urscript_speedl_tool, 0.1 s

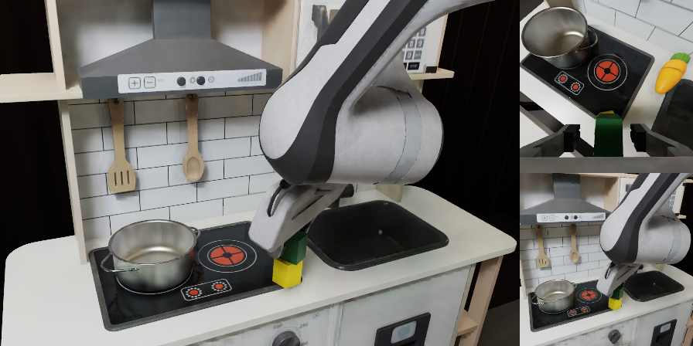R 56 327 548, -22 97 12, 54 1 84, 56. Camera 399, 2 39 92, 100 -5 0

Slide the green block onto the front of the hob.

speedl(in_tool([0.000, 0.001, -0.027, -0.04, -0.05, 0.02]), a=5)
rq_move(72)
